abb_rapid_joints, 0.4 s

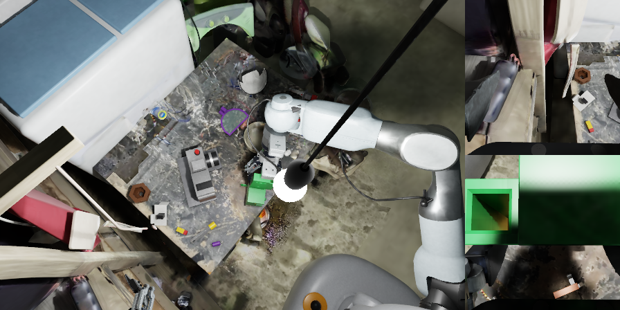R joints -111 -54 59 68 68 25 -77, 522 -227 128, -14 48 -86, 91 40 8, 74. L joints 79 52 -68 -90 -151 34 -26, 659 217 439, 82 -11 -56, -15 -99 -1, 92. Camera 483 17 1099, 17 -28 -94, -85 -53 0
T_ROB_R: MoveAbsJ [-110.7,-53.7,58.9,67.9,68.0,24.8,-77.5], vmax, fine, tool0;
T_ROB_R: g_MoveTo 74.5;
T_ROB_L: MoveAbsJ [79.2,52.4,-67.8,-89.6,-151.3,34.5,-25.6], vmax, fine, tool0;
T_ROB_L: g_MoveTo 92.2;

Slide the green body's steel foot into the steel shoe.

T_ROB_R: MoveAbsJ [-106.9,-52.6,56.5,71.4,72.1,10.0,-70.6], vmax, fine, tool0;
T_ROB_R: g_MoveTo 33.2;
